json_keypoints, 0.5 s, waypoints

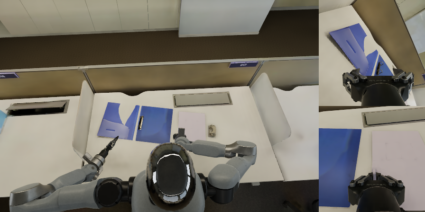R 448 -140 13, 58 -8 -81, -14 -99 0, 9. L 391 319 113, 84 -38 -39, 12 -57 82, 101. Camera -108 33 1344, 52 -2 -85, -5 -100 0
{"right": {"points": [379.0, -130.8, 110.3, 450.2, -125.9, 12.7, 446.1, -154.4, 12.6]}, "left": {"points": [290.0, 365.2, 159.3, 397.9, 285.2, 162.2, 383.6, 353.8, 63.6]}}

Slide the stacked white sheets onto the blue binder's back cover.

{"right": {"points": [375.2, -131.7, 143.7, 444.9, -131.4, 45.6, 442.1, -151.2, 45.5]}, "left": {"points": [290.0, 365.2, 159.2, 398.0, 284.9, 162.6, 383.8, 354.0, 63.4]}}
